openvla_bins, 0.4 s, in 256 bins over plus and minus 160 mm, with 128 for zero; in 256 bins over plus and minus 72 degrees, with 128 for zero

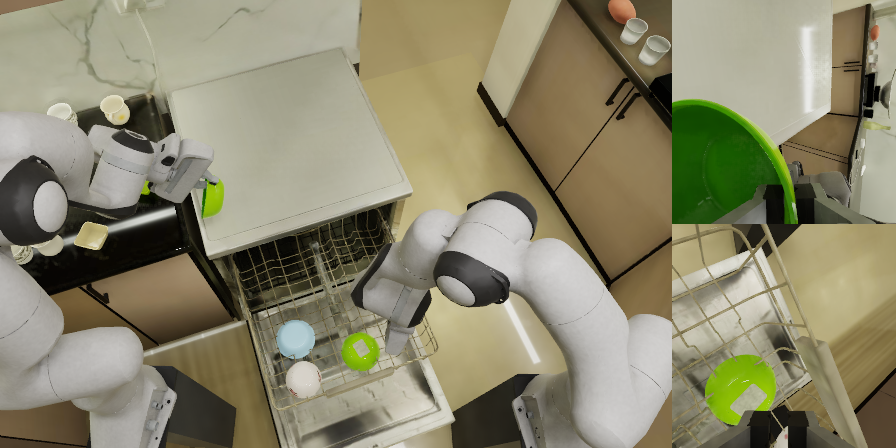R 145 304 1382, -22 76 61, -14 59 -79, 9. L -303 -101 1228, 81 28 52, 58 -49 -65, 6. Camera 1207, -1 -45 -89

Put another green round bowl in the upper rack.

128 128 128 128 128 128 40 217 159 112 135 151 119 0
